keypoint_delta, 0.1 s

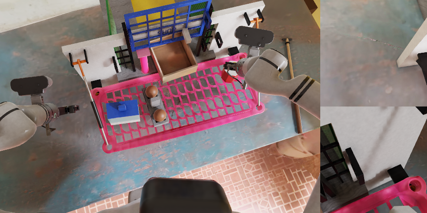R 257 783 378, 7 90 44, 99 0 -17, 27. L -316 816 238, 1 93 35, 99 -5 10, 49. Camera 992, 0 96 29, 100 0 0

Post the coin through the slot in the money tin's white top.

R500500501528499498475499507 L500500500504500500495500499
